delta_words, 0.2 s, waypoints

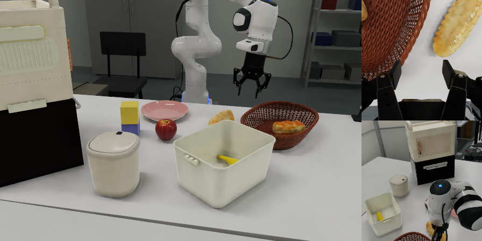R 260 417 1175, -13 99 -7, -98 -12 14, 63. Camera 542, 0 41 91, 100 0 0

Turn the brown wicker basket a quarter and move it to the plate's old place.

R right 68 up 5 away 16 tipnear 1 ccw 18 tipleft 8 close 6
